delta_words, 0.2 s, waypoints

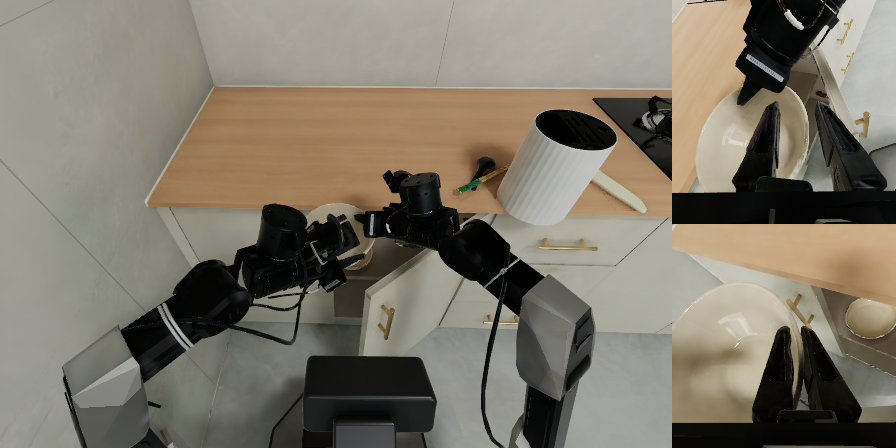R 47 504 467, -62 46 63, 78 43 46, 12. L 27 455 350, 73 40 56, 41 40 -82, 31. Camera 753, -1 75 66, 100 1 0

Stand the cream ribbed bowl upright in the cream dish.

R right 0 close 12 L down 15 near 1 tipaway 1 cw 1 tipleft 5 open 1
